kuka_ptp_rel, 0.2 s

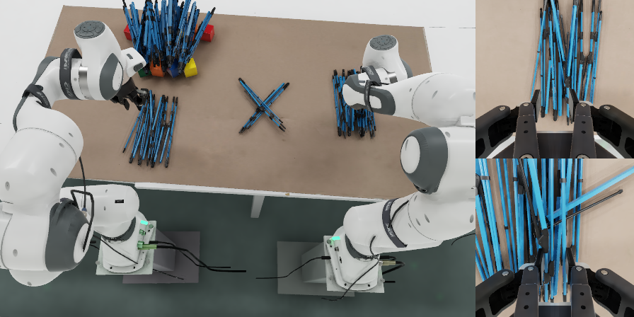R joints -1 -3 0 -140 -18 134 14, 469 -438 51, 0 -21 -98, 0 -98 21, 27. L joints 3 -38 -12 -151 -8 115 1, 348 372 172, 0 0 -100, -1 -100 0, 38. Camera -188 -4 1097, 38 2 -93, 7 -100 0

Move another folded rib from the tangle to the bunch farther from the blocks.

R: PTP_REL {A1 -0.01, A2 0.37, A3 -0.02, A4 0.26, A5 0.03, A6 -0.01, A7 -0.07}
R: GRIP(40.4)
L: PTP_REL {A1 -0.25, A2 1.02, A3 -0.98, A4 0.52, A5 -0.52, A6 0.48, A7 -1.35}
L: GRIP(54.0)
